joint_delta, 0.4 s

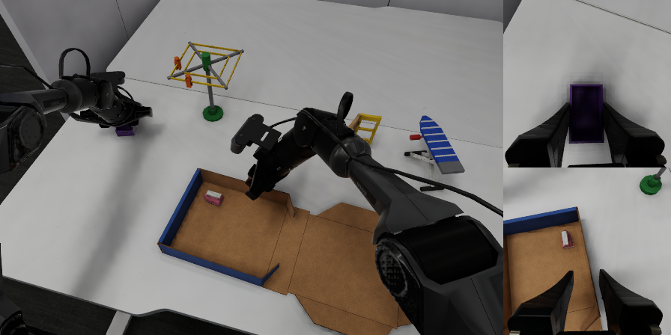R joints 31 130 -103 24 50 -53, 408 34 95, 11 46 -88, 96 -27 -2, 37. L joints 10 135 -95 8 27 -19, 540 413 18, 44 16 -88, 33 -94 0, 43. Camera 5 -61 689, 57 15 -81, 25 -97 0

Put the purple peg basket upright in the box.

R443457554489476519507 L500487508499506501489
